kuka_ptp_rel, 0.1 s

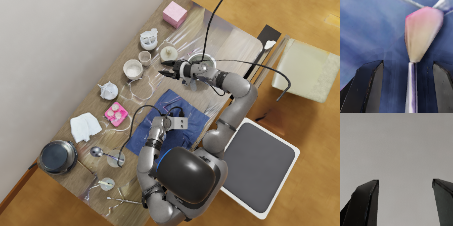R joints -103 -109 127 -6 -80 12 -18, 324 -291 229, 88 25 -41, -27 96 1, 32. L joints -75 -12 -83 48 5 6 -54, 186 -172 18, -17 -35 -92, -54 82 -21, 30. Camera 56 49 1202, 14 -20 -97, -82 -57 0

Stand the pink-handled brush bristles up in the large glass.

R: GRIP(32.3)
L: GRIP(29.8)
